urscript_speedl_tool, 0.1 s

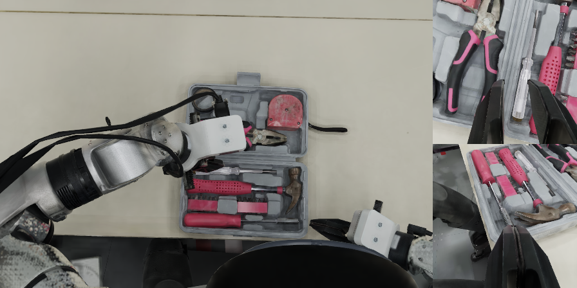R 149 676 68, -83 45 33, 37 1 93, 0. L 4 668 169, 51 85 12, 18 3 -98, 19. Camera 728, 0 96 27, 100 0 0

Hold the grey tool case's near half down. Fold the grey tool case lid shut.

speedl(in_tool([0.000, 0.000, 0.000, 0.00, 0.00, 0.00]), a=5) # right
rq_move(255) # right
speedl(in_tool([-0.004, -0.033, -0.009, 0.42, 0.07, -0.55]), a=5) # left
rq_move(196) # left
